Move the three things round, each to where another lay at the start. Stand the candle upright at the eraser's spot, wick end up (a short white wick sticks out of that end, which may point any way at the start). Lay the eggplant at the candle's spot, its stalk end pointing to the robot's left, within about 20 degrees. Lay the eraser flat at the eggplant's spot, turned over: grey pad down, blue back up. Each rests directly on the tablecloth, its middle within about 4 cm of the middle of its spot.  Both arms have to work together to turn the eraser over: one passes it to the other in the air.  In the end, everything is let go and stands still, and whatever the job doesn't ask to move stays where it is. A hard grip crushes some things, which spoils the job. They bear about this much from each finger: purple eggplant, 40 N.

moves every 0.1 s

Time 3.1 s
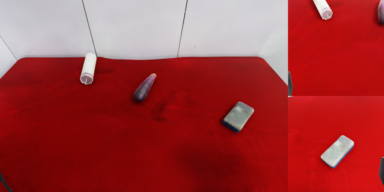C547 R579546289496554584600509500100 L431549283523555580597496475100

R500502502498501500500 L500501503497500501500
R500504504496502501500 L501503506493500501500
R500508509491504502500 L502506515485499503500
R501512513487506503500 L503508523478498504500
R502515518483509503500 L505509535474497504500
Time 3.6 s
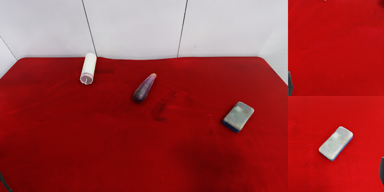C547 R579550291498564577599510494100 L431553287520572566597496476100

R502516522482510504500 L506510544472496505500
R503516524481511504500 L508514555474494505500
R502516525482512504500 L508516563476492505500
R503517526483513504500 L509519570481492505500
R504518527483514502500 L511520575486492504500
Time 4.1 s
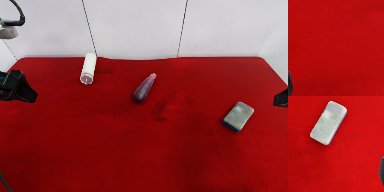C547 R579559300504584554596511475100 L434561310508594534599496486100

R505519529484514501500 L511522578492491503500
R505520530485515501500 L511523579496491503500
R505521532487515501500 L511521579501491501500
R506522533488516501500 L511521579503492501500
R507524535490517501500 L512521579506492500500
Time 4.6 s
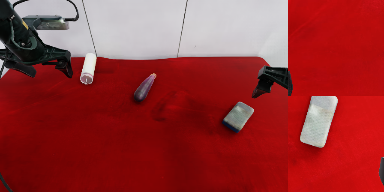C547 R580569311511595531589505454100 L437572341501596527600500498100

R507526536491518501500 L511520579507492499500
R507527537494518501500 L511520578509492498500
R506527536495518500500 L511519578511492498500
R506522532498516500500 L509516568511493497500
R506518528499513500500 L507512559510494497500
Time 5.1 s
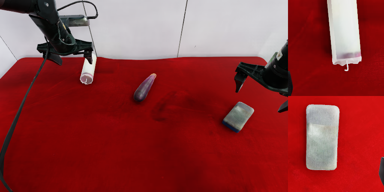C547 R580581324515597517575500433100 L442583370499593537600499507100

R506513520500509499500 L505507542508496498500
R505508515500506499500 L503503530506497498500
R505504509500504499500 L502500517504498499500
R504501505 L501497511503498499500
R504500503 L500496507503498499500
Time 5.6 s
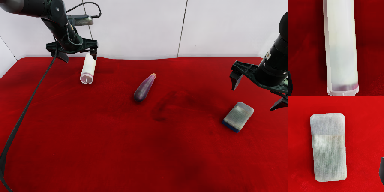C547 R581584328516598515570500428100 L442585378498591540599498510100

R504500503 L501496506
R504500503 L501496505
R504500502 L501497505
R503500502 L501497504
R502500501 L501498503
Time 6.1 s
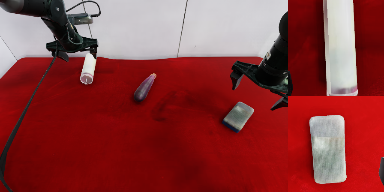C547 R581584329516598515569499428100 L442585379498591542599497511100

R501500501 L500499502
hold
hold
hold
R502505501500500500485 L500505503500500500477
R503511503500500500485 L500510506500500500477
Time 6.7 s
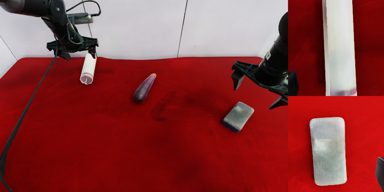C547 R582584329517597515569500428090 L443585380499590543599496511083

R505526505500500500492 L500523512500500500490
R506539506 L499534516
R507544504 L498538518
R507542504 L498537517
R506534503 L498529515
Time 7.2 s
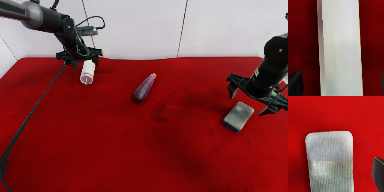C547 R585599333517597516569500428086 L442599386498591542599497511078

R504528502 L499523513
R503520500 L499515509
R502514498 L500510506
R501508496499500500460 L500504504501500500460
R500505495499500500460 L499501502500500500460
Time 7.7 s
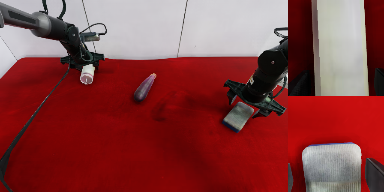C547 R586605334517597517569500428062 L442605389498590543599497511055

R500503495499500500460 L499499501500500500460
R500502495499500500460 L499499500500500500460
R500502494499500500460 L499499500500500500460
R500503494499500500460 L499499500500500500460
R500502495498500500460
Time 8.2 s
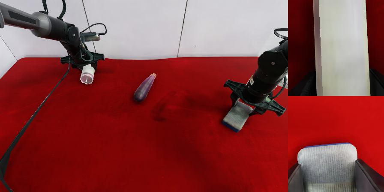C547 R586605334517597517569501428048 L442605389498590543599497511048

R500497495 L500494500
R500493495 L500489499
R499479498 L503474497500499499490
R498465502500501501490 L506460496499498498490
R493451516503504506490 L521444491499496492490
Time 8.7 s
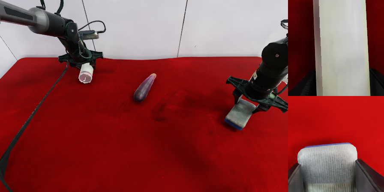C547 R586599335517597516569500428048 L442601387498592539599496514048

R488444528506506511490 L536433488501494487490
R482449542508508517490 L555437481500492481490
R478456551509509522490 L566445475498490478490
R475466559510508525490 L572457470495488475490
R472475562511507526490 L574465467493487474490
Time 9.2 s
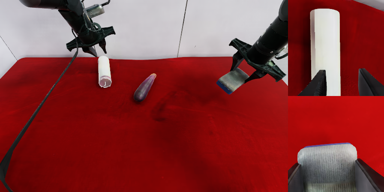C547 R579582355495596527557525421048 L464580381516590540592472526021

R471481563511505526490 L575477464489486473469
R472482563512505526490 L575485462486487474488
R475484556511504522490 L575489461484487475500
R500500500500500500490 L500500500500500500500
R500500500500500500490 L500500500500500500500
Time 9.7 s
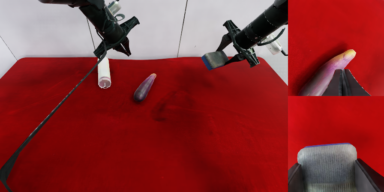C547 R572580371476590536543543421048 L486575372534588534578453542000

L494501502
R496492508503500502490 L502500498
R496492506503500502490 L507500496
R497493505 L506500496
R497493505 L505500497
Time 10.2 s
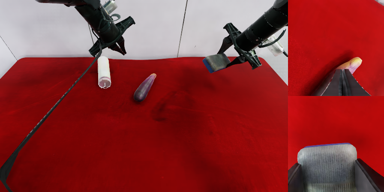C547 R573581371476590536543543421048 L484575373533588534578454542000

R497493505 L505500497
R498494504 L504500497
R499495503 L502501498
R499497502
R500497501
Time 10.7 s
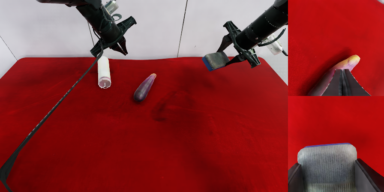C547 R572580372475590537543544421048 L485575372534588534578454542000

R500498501
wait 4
L495502500500501503540
L490504501501502505540
L477509502503505513540
L464514504504508520540
L452519505505511527540
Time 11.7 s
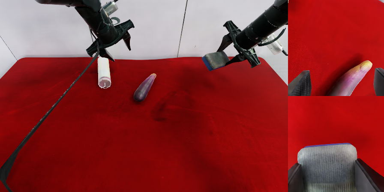C547 R572580372475589537543545421048 L480577373525590536585462536070

L445521505504512530537
L448520505503511529521
L453518504501510526507
L465514502500508519500
L475511500499506514500
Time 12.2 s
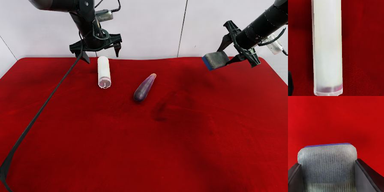C547 R572580372475589537543545421048 L463582375501593538597490523098

L484508499499503508500
L490506499499502505500
L492505498499501504500
L493504499499501503500
L494504499
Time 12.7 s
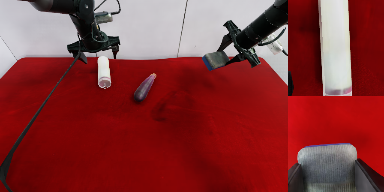C547 R572580372475589537543545421048 L461583375498592538598494521098

L494504499
L495503499
L496503499
L498501499
hold
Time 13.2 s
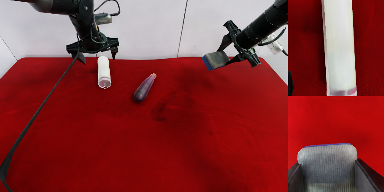C547 R572580372475589537543545421048 L460584375497593537598495521098

hold
hold
hold
L500506502500500500479
L500512505500499500479
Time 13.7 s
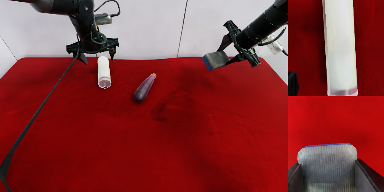C547 R572580372475589537543545421048 L460585375496593537598496521083

L499524510500499500490
L500531515
L501526516
L502521517503499498500
L503515518504499497500
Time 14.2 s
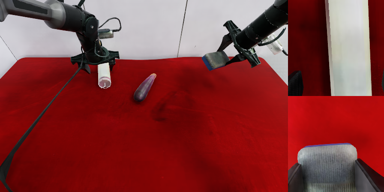C547 R572580372475589537543545421048 L458598377494594533598499520078

L504512518505499497500
L505508516504499497500
L505506514504499498500
L504504513504499498500
L504503513504499498500
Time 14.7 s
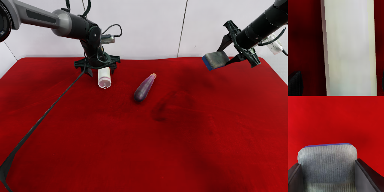C547 R572580372475589537543545421048 L458604379494594534598499521078

L504502512504499497500
L504501512504499497500
L504500512504499497500
L505501512503499498500
L505498511503499498460
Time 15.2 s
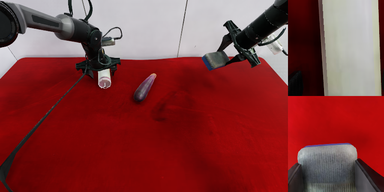C547 R572580372475589537543545421048 L458607381494594534598498521071

L505496509503499498460
L504495507503499498460
L503495506503499498460
L503495506503499498460
L503495506503499498460
